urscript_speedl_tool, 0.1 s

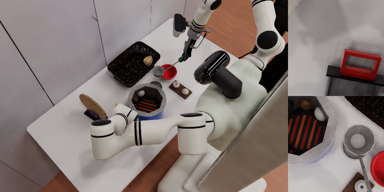R 190 900 776, -17 99 1, 5 0 100, 18. L -45 1119 520, 7 95 32, -99 3 13, 43. Camera 1202, 0 85 53, 100 0 0

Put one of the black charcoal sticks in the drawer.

speedl(in_tool([0.000, 0.000, 0.000, 0.00, 0.00, 0.00]), a=5) # right
rq_move(255) # right
speedl(in_tool([-0.029, -0.082, 0.049, 0.16, -0.01, 0.60]), a=5) # left
rq_move(255) # left
